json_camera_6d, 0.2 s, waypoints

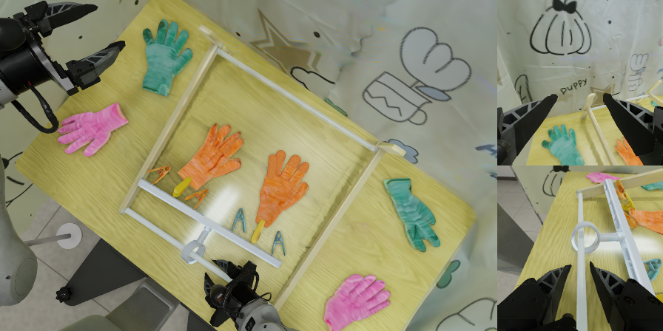R -87 240 739, -57 -29 77, 55 -83 9, 39. L -230 -221 504, 76 -56 32, 62 77 -12, 82. Camera 783, -1 -11 -99
{"right": {"position": [-0.087, 0.240, 0.739], "rotation": [-0.614, -0.479, -0.628, 0.551, -0.829, 0.094], "gripper": 0.039}, "left": {"position": [-0.230, -0.221, 0.504], "rotation": [0.181, -0.292, -0.939, 0.621, 0.774, -0.121], "gripper": 0.082}}

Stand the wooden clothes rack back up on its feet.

{"right": {"position": [-0.090, 0.238, 0.743], "rotation": [-0.613, -0.478, -0.629, 0.552, -0.829, 0.091], "gripper": 0.038}, "left": {"position": [-0.230, -0.221, 0.504], "rotation": [0.181, -0.292, -0.939, 0.621, 0.774, -0.121], "gripper": 0.082}}
